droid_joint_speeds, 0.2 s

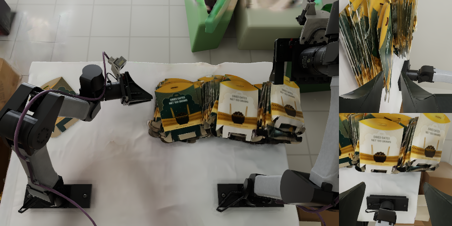R joints -10 84 110 -87 -6 -10, 274 -346 325, 49 2 -87, 3 -100 -1, 87. L joints -20 115 43 51 53 -62, 321 26 89, 25 -94 -21, -14 -25 96, 25. Camera -32 -33 898, 34 -2 -94, 0 -100 2

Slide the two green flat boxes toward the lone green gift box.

[0.00, 0.00, 0.00, 0.00, 0.00, 0.00, 0.00, -0.03, 0.12, 0.05, 0.11, -0.01, -0.04, 0.72]
